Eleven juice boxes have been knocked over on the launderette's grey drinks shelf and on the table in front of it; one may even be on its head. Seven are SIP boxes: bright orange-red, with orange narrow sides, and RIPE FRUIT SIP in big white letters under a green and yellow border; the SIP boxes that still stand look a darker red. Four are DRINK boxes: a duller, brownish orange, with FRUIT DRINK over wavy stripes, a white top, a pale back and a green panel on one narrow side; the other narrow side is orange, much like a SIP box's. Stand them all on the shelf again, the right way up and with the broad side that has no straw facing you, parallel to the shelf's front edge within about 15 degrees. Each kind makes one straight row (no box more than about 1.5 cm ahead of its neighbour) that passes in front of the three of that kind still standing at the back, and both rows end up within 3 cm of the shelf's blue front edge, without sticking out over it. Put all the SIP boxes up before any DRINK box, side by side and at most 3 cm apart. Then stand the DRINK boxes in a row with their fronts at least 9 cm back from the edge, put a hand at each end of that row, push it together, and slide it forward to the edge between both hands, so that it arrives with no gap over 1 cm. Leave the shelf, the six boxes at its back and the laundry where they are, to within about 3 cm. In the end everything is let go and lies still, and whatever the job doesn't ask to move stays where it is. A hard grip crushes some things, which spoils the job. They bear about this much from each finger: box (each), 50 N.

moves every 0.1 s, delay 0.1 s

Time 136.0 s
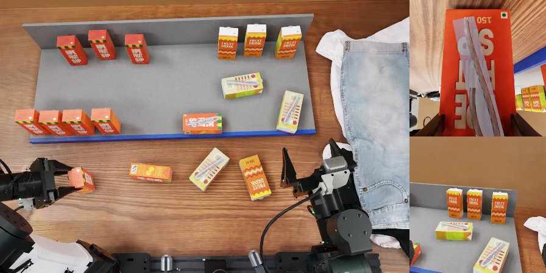C572 R544676304481503598598500519093 L418708293574564524474494596041

hold
hold
hold
hold
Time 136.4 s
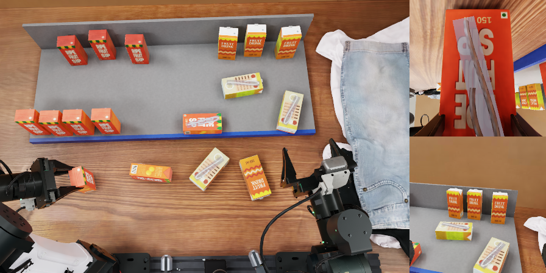C572 R544676304481503598598500519093 L418708293574563524473495596041

L501504499498500498500
L503507498497500496500
L503508498496500496500
L502506498497500497500
L501503499499500498524
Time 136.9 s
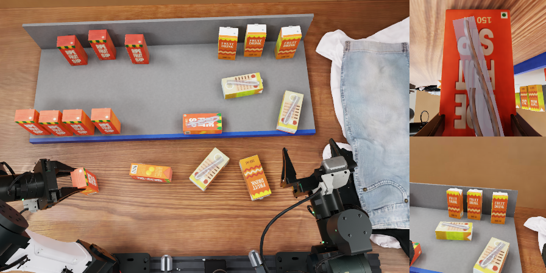C572 R544676304481503598598500519093 L419710293577560523472500596046

L500502499499501499524
L500502499499501500513
L500502498
L499502498
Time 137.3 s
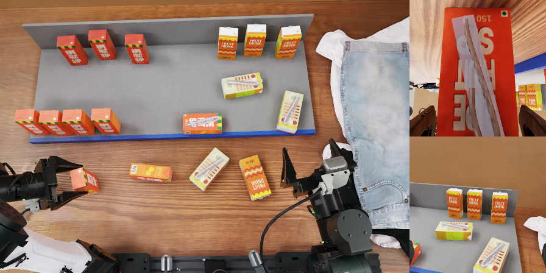C572 R544676304481503598598500519093 L419710293577559523472500596064

L499502498
L494499498501502503520
L489497499502502504520
L484490496502503505510
L480484494502505505500
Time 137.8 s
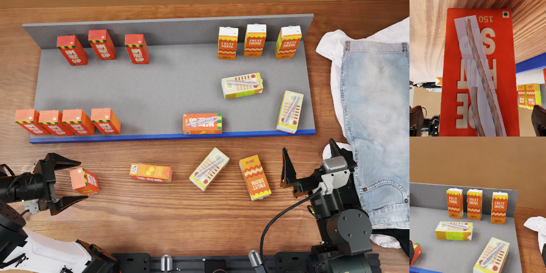C572 R544676304481503598598500519093 L417708292578559523471501596084

L478483492504512511500
L478485490506518517500
L480487490509530524500
L481486491511539530500
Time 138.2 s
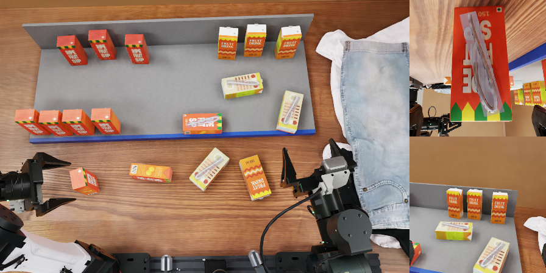C572 R544676304481503598598500519093 L413704290575564516482496598084

L484484494513546533500
L488483496512549532500
L492485497511550530500
L494487499511551529500
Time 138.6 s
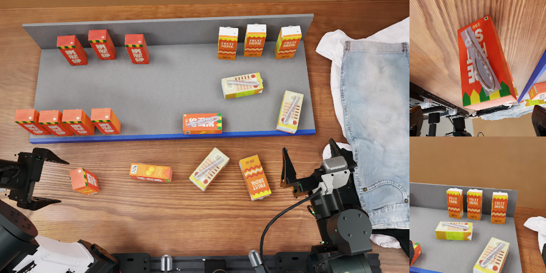C572 R544676304481503598598500519093 L411700290554584493536485592084

L497489501510552528495
L496490505511552528495
L496491507512551527489
L498491507511549526489
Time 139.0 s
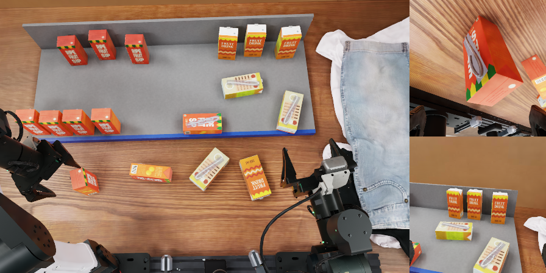C572 R544676304481503598598500519093 L413698292530594483575488565076

L504492506509541521489
L509494506507533516489
L504495504505521511492
L499496502503512508500
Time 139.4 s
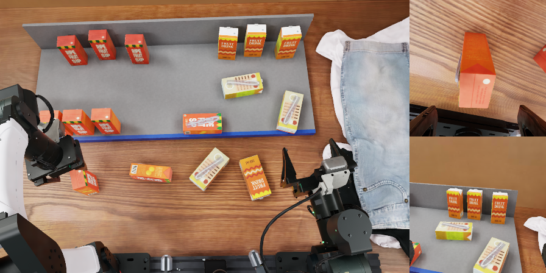C572 R544676304481503598598500519093 L417696295510598485594495534060

L495496500502507506500
L495497500502505506500
L496497501502505505500
L497496501502504505500
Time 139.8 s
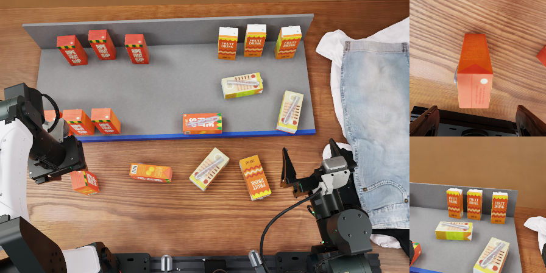C572 R544676304481503598598500519093 L417696295508598484595498531060

L498496500502503504500
L498498500502502502500
hold
hold
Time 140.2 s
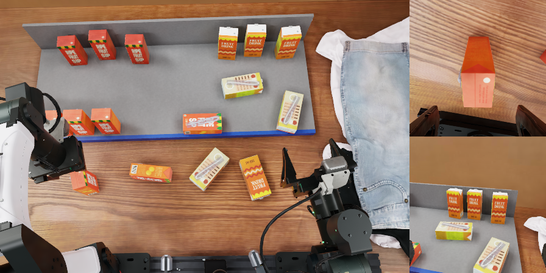C572 R544676304481503598598500519093 L416695295504599486596500528060

hold
hold
L501504499499500500500
L501507498
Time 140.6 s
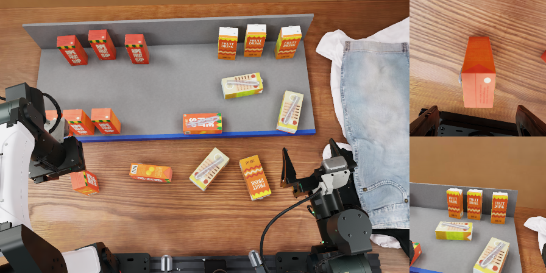C572 R544676304481503598598500519093 L416696295504599486596500528060

L502520496498501499500
L503531495
L503533494
L503531495498500499500
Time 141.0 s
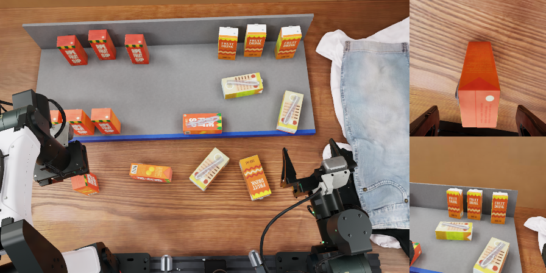C572 R544676304481503598598500519093 L416704294504599487596500527060

L502523497
L502517497498500499500
L501511498498500499494
L501507499498500499494
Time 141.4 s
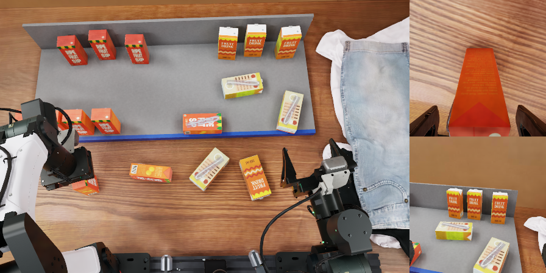C572 R544676304481503598598500519093 L417709294503599488596500527057

L501505499498500499489
L501504499498500499489
L501504498497500499489
L501504498497500499489
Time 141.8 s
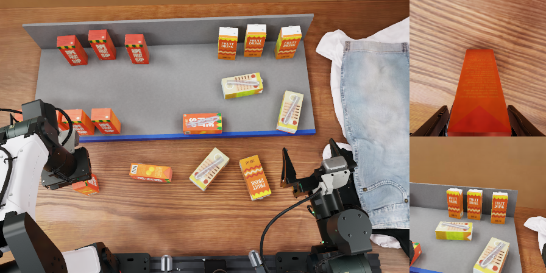C572 R544676304481503598598500519093 L417710294503599488596500527042

L501503499498500499489
L501502499499500500489
L501501500500500500489
L501501500499500500489
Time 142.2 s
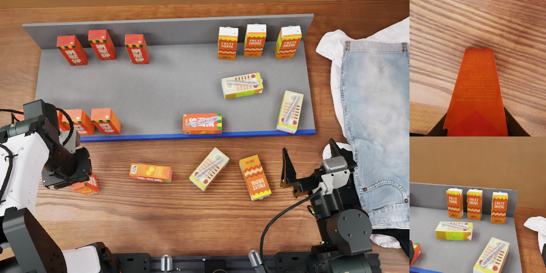C572 R544676304481503598598500519093 L417710294504599487596500527029

L500501499499500500489
L500500500500500500494
L500500500500500500494
L500500500500500500494
